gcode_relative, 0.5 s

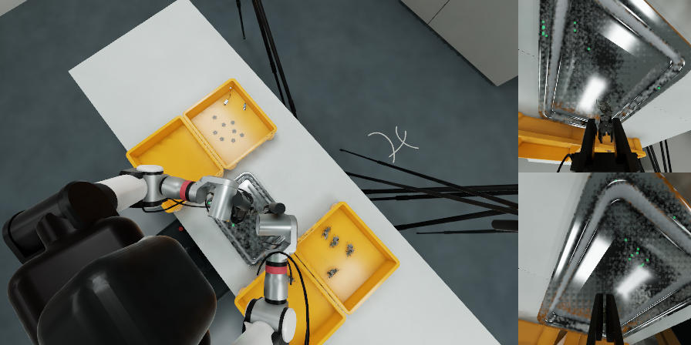R 304 -41 55, 0 0 -100, -86 -51 0, 3. L 265 28 109, 1 -2 -100, 86 50 0, 18. Camera 301 -21 1019, 12 14 -98, 78 -63 0

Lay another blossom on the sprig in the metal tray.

T1 G91 G1 X0.0 Y0.0 Z0.0 A0.0 B0.0 C0.0 S0.0
T2 G91 G1 X4.6 Y-7.0 Z-15.8 A0.0 B0.0 C0.0 S12.6
